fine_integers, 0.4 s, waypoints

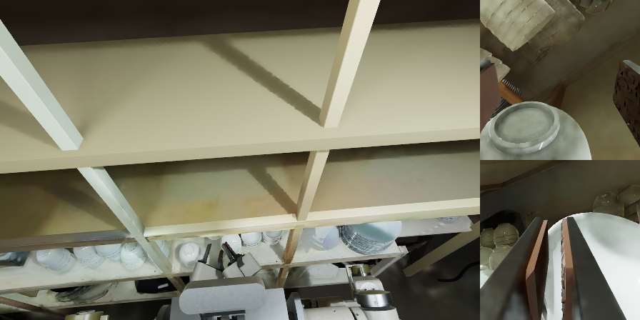R 358 28 235, 84 53 11, 54 -81 -24, 7. L 373 80 160, 96 -26 0, 20 72 67, 67. Camera -61 -37 1289, 66 -3 -75, -7 -100 -3
35764,2774,23478,-17550,-2780,-18236,676,37323,8018,15956,7596,13897,3678,6706

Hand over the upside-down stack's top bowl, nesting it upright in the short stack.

37077,1728,22974,-18591,-3133,-18281,0,36719,8986,15755,7608,13919,3672,6600
